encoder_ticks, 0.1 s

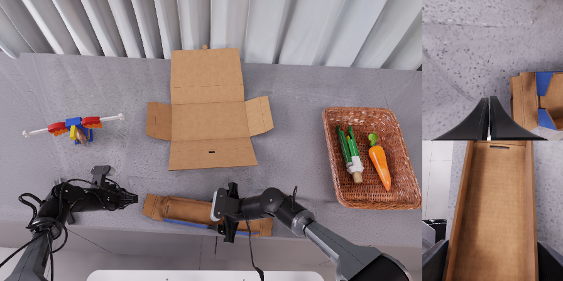R joints 34 91 -47 58 38 -95, 221 -13 27, 6 67 -74, 100 -10 0, 70. L joints 11 79 -42 -45 56 39, 261 213 41, 29 -53 -80, -17 -85 50, 0. Camera -3 -10 854, 49 0 -87, 1 -100 0
2431,3087,1510,2709,2483,963,70,2178,2947,1576,1534,2690,2493,0

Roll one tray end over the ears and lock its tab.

2435,3082,1513,2711,2482,966,68,2153,2953,1615,1515,2641,2507,0
